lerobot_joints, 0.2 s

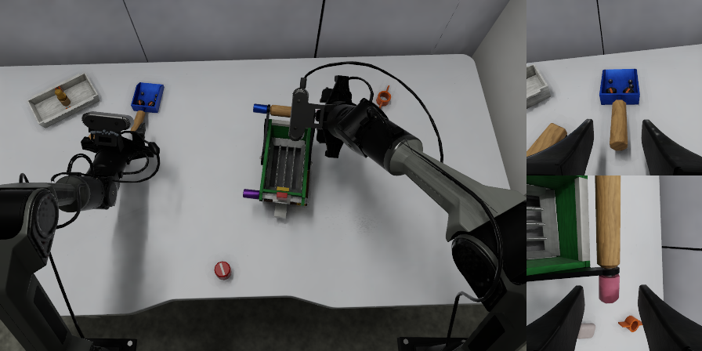R joints 26 108 -75 -24 28 -43, 448 -115 138, 57 16 -81, 82 -11 55, 46. L joints 1 117 -45 3 -39 6, 468 290 61, 88 -8 -47, -11 -99 -4, 44. Camera 9 2 853, 40 0 -92, -1 -100 -1
{"right_j1.pos": 26.1, "right_j2.pos": 108.1, "right_j3.pos": -75.3, "right_j4.pos": -24.1, "right_j5.pos": 27.6, "right_j6.pos": -43.1, "right_grip.pos": 46, "left_j1.pos": 1.3, "left_j2.pos": 116.7, "left_j3.pos": -44.9, "left_j4.pos": 2.5, "left_j5.pos": -39.1, "left_j6.pos": 6.5, "left_grip.pos": 44}

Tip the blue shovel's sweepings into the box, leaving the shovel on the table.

{"right_j1.pos": 26.1, "right_j2.pos": 108.1, "right_j3.pos": -75.3, "right_j4.pos": -24.1, "right_j5.pos": 27.6, "right_j6.pos": -43.1, "right_grip.pos": 47, "left_j1.pos": 3.6, "left_j2.pos": 117.0, "left_j3.pos": -45.2, "left_j4.pos": 2.2, "left_j5.pos": -36.6, "left_j6.pos": 5.9, "left_grip.pos": 44}
